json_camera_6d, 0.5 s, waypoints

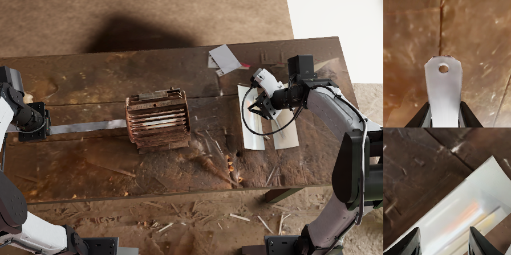R 199 -72 893, -52 6 85, 61 -67 42, 42. L -418 6 830, -4 26 96, -15 -96 25, 24. Camera 872, 1 -39 -92
{"right": {"position": [0.199, -0.072, 0.893], "rotation": [-0.596, -0.740, -0.311, 0.610, -0.669, 0.424], "gripper": 0.042}, "left": {"position": [-0.418, 0.006, 0.830], "rotation": [-0.988, 0.138, -0.073, -0.153, -0.955, 0.253], "gripper": 0.024}}

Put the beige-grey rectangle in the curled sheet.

{"right": {"position": [0.141, -0.065, 0.876], "rotation": [-0.523, -0.557, -0.645, 0.315, -0.830, 0.461], "gripper": 0.044}, "left": {"position": [-0.418, 0.007, 0.830], "rotation": [-0.988, 0.136, -0.073, -0.151, -0.956, 0.252], "gripper": 0.000}}
